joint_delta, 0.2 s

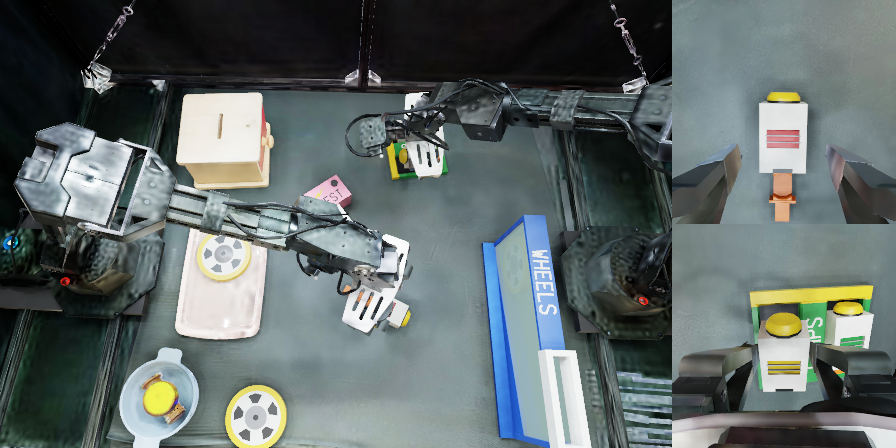R joints -29 18 12 -10 53 -30, 232 -105 55, 18 3 -98, 97 13 19, 40. L joints -5 28 -7 -4 56 -160, -64 -50 67, -8 -20 -98, -91 41 -1, 58. Camera -201 28 784, 36 2 -93, 4 -100 -1

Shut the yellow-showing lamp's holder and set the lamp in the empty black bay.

R500511500498489504460 L499506504499490501501
